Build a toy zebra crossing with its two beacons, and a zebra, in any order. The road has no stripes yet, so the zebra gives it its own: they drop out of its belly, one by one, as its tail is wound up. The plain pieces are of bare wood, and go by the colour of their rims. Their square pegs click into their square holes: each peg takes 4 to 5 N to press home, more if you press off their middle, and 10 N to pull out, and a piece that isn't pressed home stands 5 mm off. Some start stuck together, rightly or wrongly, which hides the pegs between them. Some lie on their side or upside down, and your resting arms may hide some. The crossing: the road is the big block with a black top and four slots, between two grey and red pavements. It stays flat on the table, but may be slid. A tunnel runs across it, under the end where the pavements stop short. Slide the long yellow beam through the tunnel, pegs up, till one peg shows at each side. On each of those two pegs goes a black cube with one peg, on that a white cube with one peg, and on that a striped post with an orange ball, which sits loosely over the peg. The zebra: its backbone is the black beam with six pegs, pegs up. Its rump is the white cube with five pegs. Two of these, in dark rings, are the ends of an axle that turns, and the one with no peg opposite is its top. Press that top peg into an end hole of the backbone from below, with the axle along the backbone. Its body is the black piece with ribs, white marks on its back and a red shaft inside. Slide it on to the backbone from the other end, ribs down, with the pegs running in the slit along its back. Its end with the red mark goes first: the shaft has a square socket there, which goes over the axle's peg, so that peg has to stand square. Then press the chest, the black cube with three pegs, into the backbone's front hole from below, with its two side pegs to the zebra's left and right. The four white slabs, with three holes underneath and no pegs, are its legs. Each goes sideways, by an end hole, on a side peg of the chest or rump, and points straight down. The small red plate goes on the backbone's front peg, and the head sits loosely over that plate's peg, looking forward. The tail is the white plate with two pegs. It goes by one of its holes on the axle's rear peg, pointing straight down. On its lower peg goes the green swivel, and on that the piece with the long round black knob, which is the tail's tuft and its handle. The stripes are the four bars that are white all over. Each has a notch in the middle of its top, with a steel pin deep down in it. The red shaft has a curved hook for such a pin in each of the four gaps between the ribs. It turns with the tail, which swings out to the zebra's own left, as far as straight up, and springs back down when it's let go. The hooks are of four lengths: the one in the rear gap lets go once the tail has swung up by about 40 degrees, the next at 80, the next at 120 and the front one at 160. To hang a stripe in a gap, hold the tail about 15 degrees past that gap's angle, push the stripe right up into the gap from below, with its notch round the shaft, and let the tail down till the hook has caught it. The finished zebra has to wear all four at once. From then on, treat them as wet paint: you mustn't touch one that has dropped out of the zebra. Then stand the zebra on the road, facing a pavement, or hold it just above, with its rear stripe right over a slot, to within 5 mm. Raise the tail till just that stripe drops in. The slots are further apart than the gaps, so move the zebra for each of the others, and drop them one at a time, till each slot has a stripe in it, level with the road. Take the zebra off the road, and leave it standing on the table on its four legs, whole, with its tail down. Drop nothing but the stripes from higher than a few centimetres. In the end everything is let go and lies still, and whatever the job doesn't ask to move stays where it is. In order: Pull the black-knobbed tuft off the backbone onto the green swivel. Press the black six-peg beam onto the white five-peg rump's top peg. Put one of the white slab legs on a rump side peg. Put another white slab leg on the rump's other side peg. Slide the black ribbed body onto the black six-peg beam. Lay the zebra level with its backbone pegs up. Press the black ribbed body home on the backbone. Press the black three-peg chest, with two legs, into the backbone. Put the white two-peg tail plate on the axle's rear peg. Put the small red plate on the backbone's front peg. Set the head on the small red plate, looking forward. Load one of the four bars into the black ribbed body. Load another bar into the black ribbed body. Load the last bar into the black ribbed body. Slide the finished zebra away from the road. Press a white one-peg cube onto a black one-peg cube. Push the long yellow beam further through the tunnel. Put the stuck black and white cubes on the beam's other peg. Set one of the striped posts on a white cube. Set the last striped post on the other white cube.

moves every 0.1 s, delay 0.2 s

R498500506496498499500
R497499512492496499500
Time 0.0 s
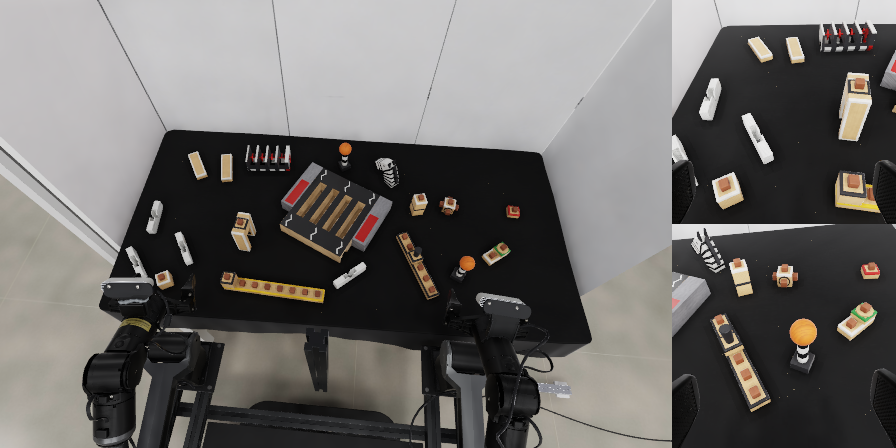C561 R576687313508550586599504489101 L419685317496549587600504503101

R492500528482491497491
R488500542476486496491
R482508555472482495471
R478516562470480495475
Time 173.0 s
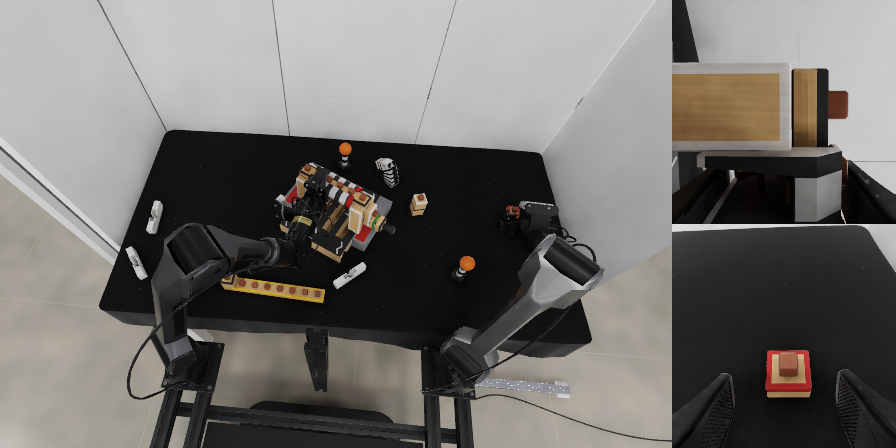C561 R630726388509550586599500490060 L496696391529503596501400502061

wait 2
L500506500
L500511500
L500516499
L500518499
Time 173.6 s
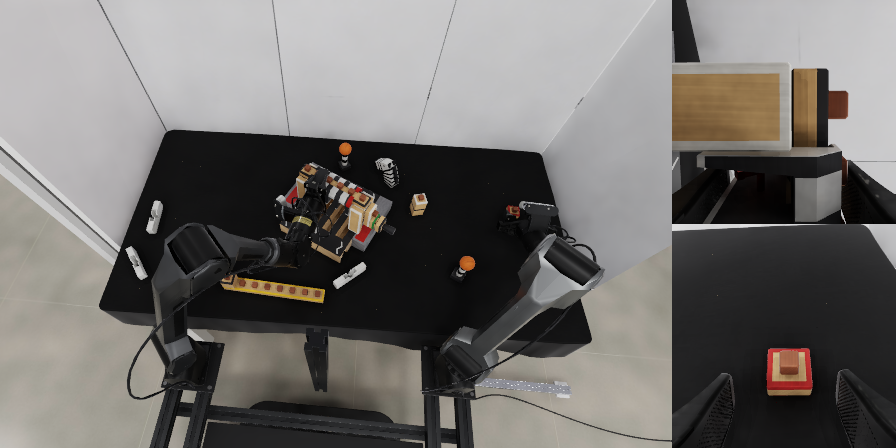C561 R630726388509550586599500490060 L496697391528503596502400503061

L501512499
L502505500
L503502500
L502501500
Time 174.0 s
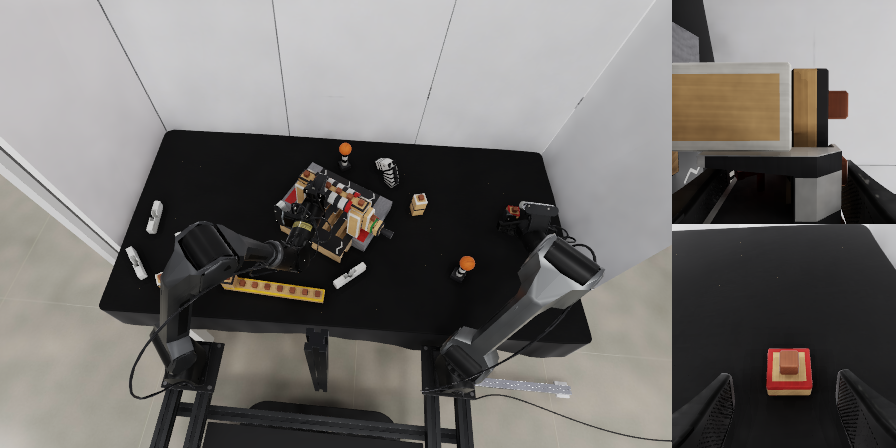C561 R630726388509550586599500490060 L495702391527503596502400503061

L502501500
L502501500
L502501499
L502501500
hold
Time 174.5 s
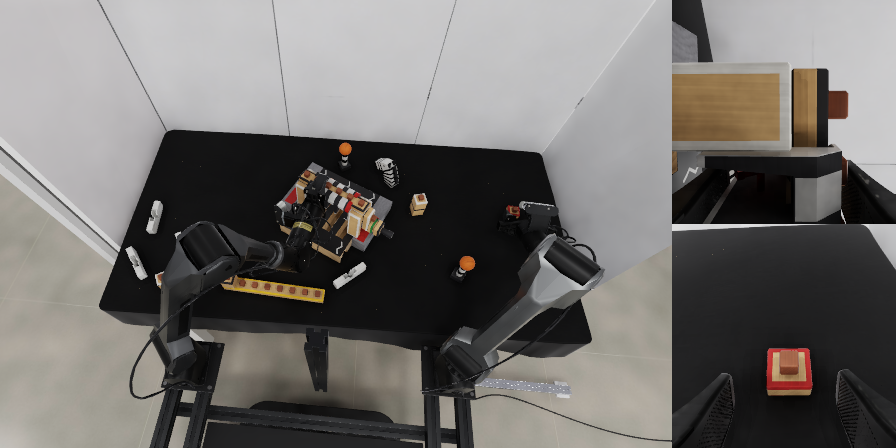C561 R630726388509550586599500490060 L495702390528503596502400502061

hold
hold
hold
R502503508 L499501500500499500522
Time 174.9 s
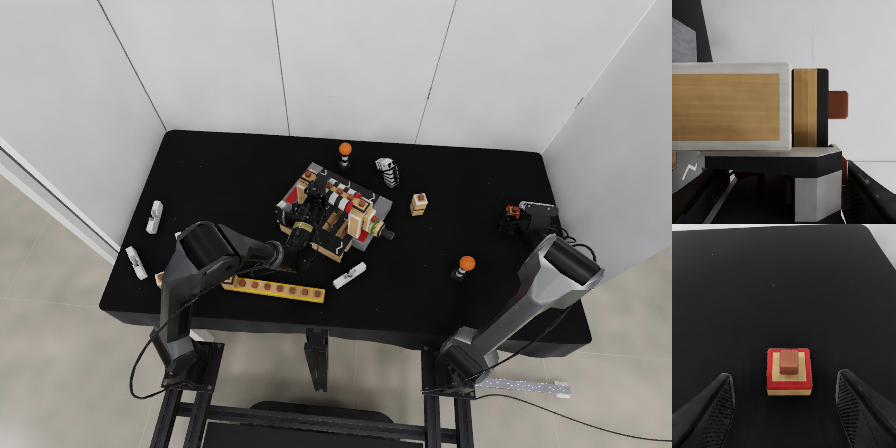C561 R630726388509550586599500490060 L496702390528503596502400502061

R504505515500501500500 L499501500500499500522
R505508522 L500501500500499501518
R504509526 L501504500
R502507521 L499506496498503503500
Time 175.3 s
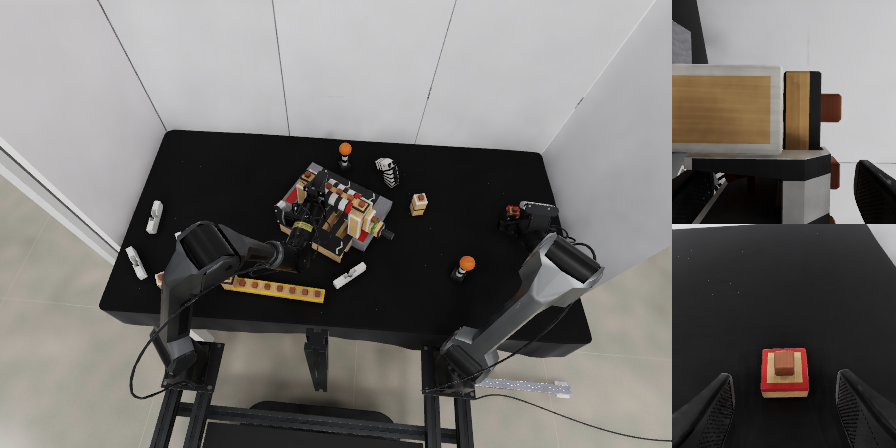C561 R631728390510550586599501488060 L495700391528500596499400501081

R501505515 L497506493498505503500
R501502509 L493507486497511503500
R501500507 L490505480496516503500
R500500505 L487505476495519504500
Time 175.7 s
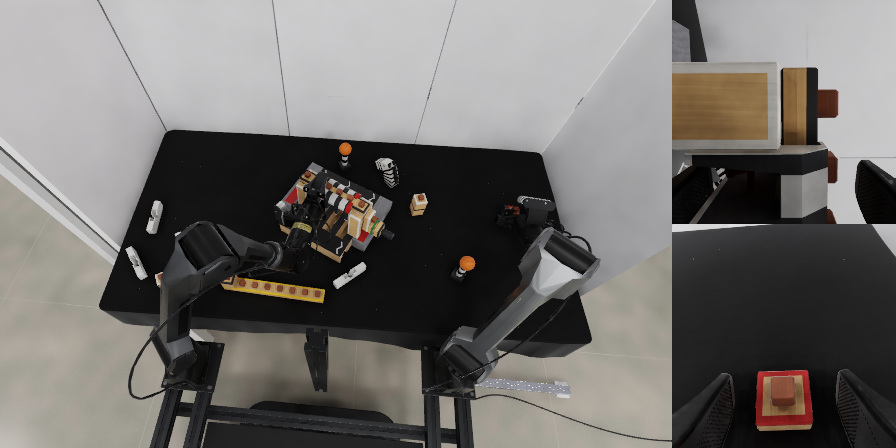C561 R632730395510550586599502487060 L495701389532501595502400500081

R500499504 L488506473494521505500
R500499504 L492508471496519511500
R500499504 L497510470498518516500
R500499503 L505512467503514528500
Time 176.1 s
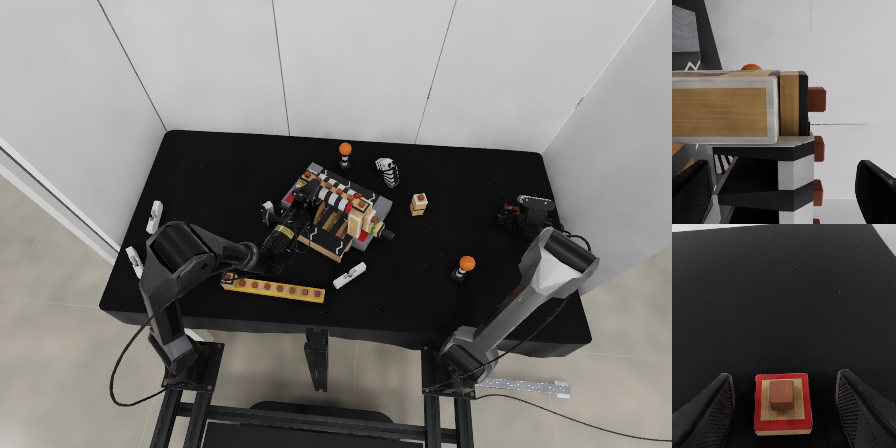C561 R632731395510550586599502487060 L490700382551506586506400503081

L511514466507512537500
L516514461511513544489
L517514458512514546489
L516516453513518545482
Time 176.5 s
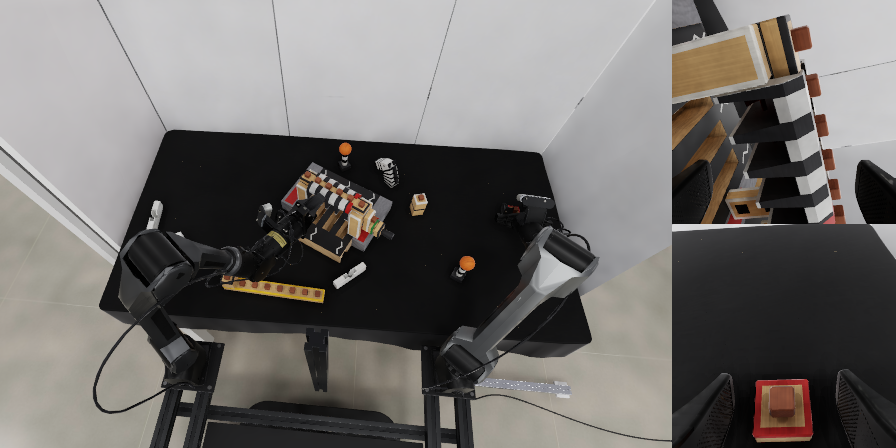C561 R632730396510550586599500488060 L494701371561518577538408491077

L515517449512521544488
L513521445512524543483
L512525442512526541488
L506532442512528540492
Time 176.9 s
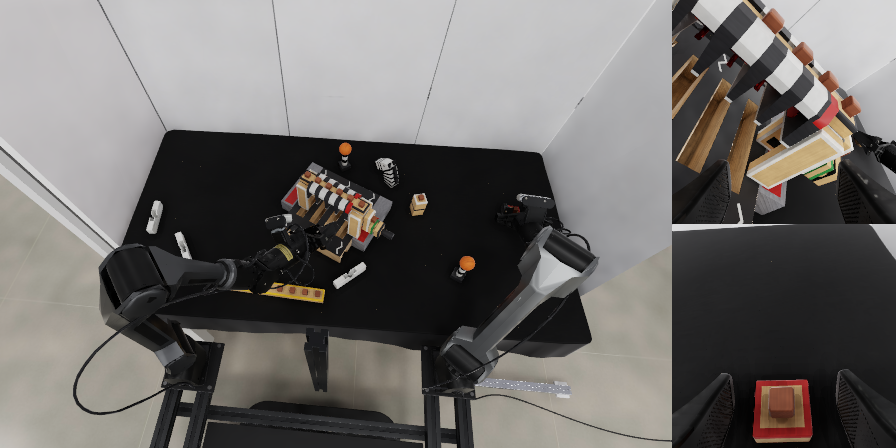C561 R632730396510550586599500488060 L501704355565535567570438464055

L501538442513530539500
L494543447513528536500
L489545453512526534500
L488537467509519526500
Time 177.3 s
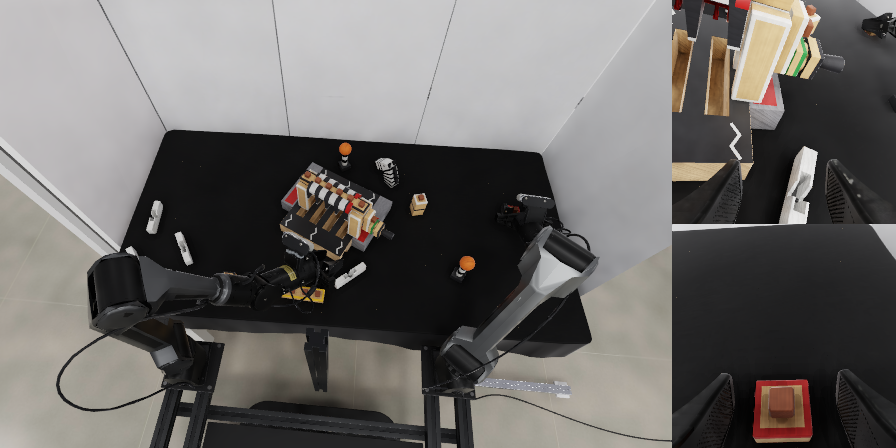C561 R632730396510550586599500488060 L503713337567552553571477433047

L488531477505513519500
L491522487501506511500
L493516491499503507500
R500500500501500500460 L495512494498501504500
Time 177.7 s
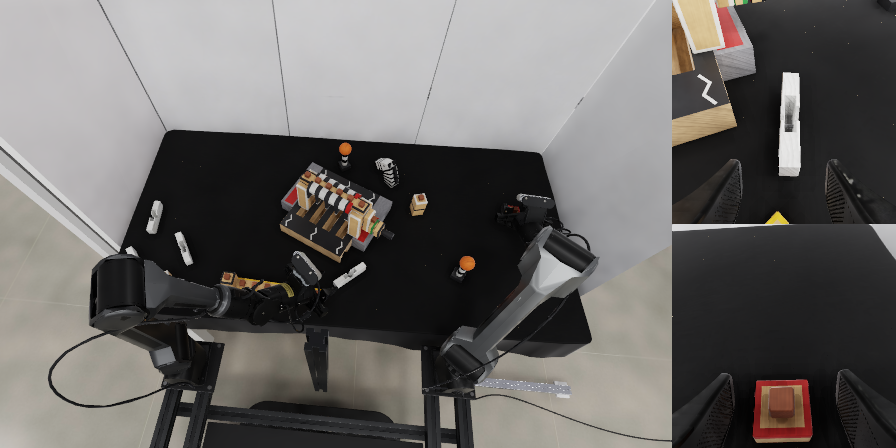C561 R632730396510550586599500488060 L501720329564561548560499420047

R500500500501500500460 L495511495498500504500
R499500500500500500460 L495510496497500503500
R500500500501500501470 L495510496498500503500
R500500500501501501470 L496508497498500503500
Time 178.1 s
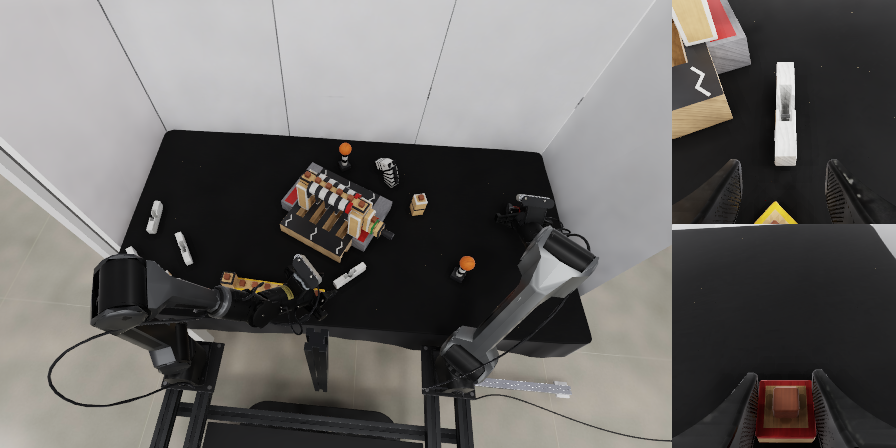C561 R632730396510550586599500488030 L500721329563562547560500420047

R500500500500500501470 L497506498
L499503498
L500501499
hold
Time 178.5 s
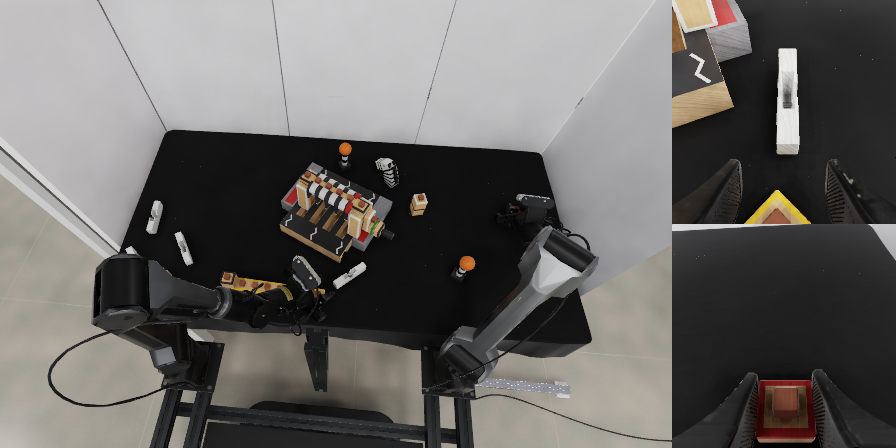C561 R632730396510550586599500488030 L499723328562564546560500420047

hold
hold
hold
hold
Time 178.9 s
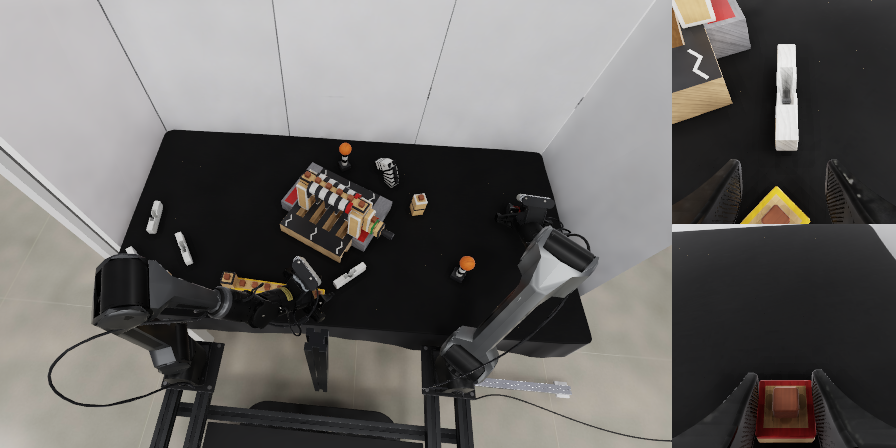C561 R632730396510550586599501488030 L499723328561564546560500420047

hold
R500495500
R500490500
R497480506499503499490
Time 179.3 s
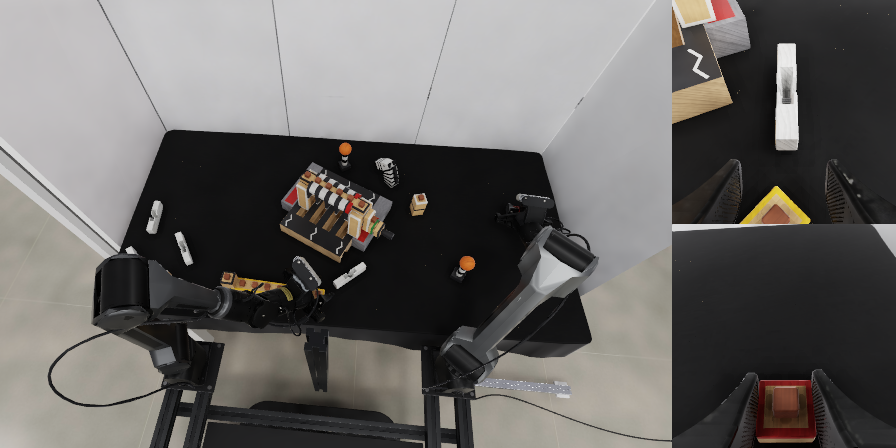C561 R632730396510550586599501489030 L499723328561564546560500420047

R494471512498505498490
R480470524493509498490
R469472531489512498490
R443475531484513499490
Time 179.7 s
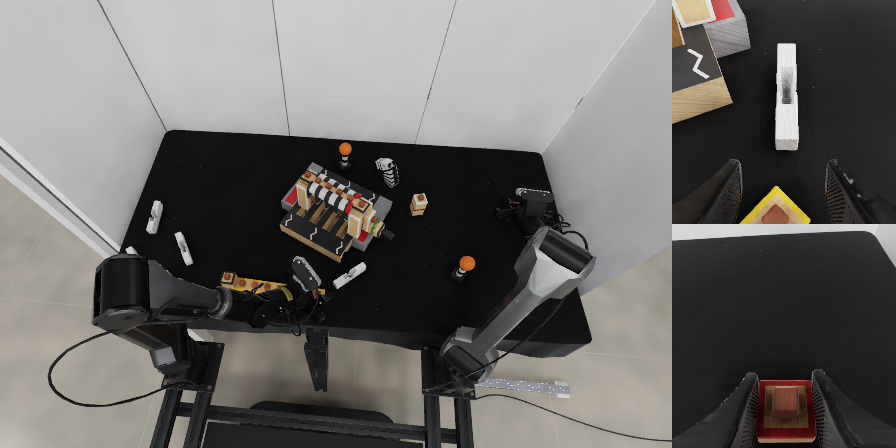C561 R629724400512553584599499486030 L499723328561564546560500420047

R424475526481512500490
R422477516484508501490
R429479506486503501490
R429481499488496502490
